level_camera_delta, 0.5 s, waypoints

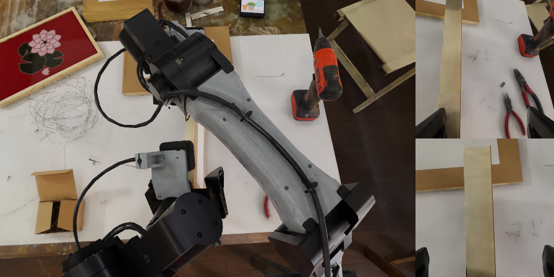R -30 487 288, 7 86 50, 100 -7 -2, 89. L -12 456 98, 29 63 72, 92 -38 -4, 65. Camera 702, 0 94 34, 100 0 0

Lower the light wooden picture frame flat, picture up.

R501504499499500499496 L500521494492501504499
